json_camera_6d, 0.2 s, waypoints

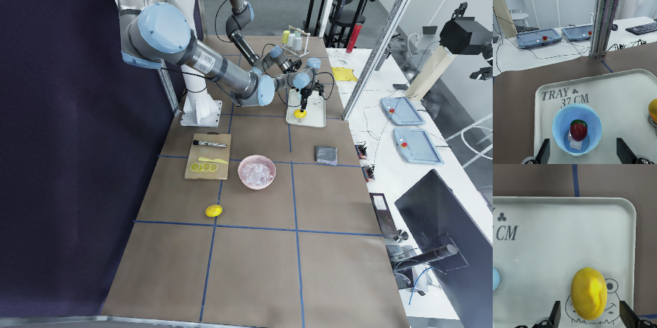R 369 -375 1407, 0 58 82, -15 81 -57, 80. L 387 -547 1516, 65 65 41, -41 74 -53, 88. Camera 1019, -1 -57 -82
{"right": {"position": [0.369, -0.375, 1.407], "rotation": [0.989, 0.119, -0.084, -0.146, 0.809, -0.569], "gripper": 0.080}, "left": {"position": [0.387, -0.547, 1.516], "rotation": [0.644, -0.173, -0.745, -0.411, 0.743, -0.528], "gripper": 0.088}}

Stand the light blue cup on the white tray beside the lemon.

{"right": {"position": [0.370, -0.387, 1.386], "rotation": [0.989, 0.121, -0.085, -0.148, 0.809, -0.569], "gripper": 0.080}, "left": {"position": [0.377, -0.564, 1.505], "rotation": [0.644, -0.172, -0.746, -0.410, 0.746, -0.525], "gripper": 0.087}}
